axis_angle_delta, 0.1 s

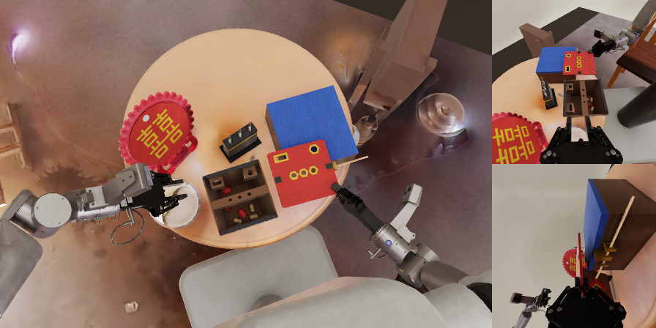R 249 -240 135, 91 42 0, 0 1 -100, 5. L 342 100 270, -5 -82 -58, -100 6 0, 23. Camera 141 28 1176, 22 -8 -97, -35 -94 0

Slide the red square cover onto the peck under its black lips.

right position: -0.3 0.0 0.0; rotation: -0.01 -0.19 0.98 2.6; gripper: 0.0
left position: 0.0 0.0 0.0; gripper: 2.4
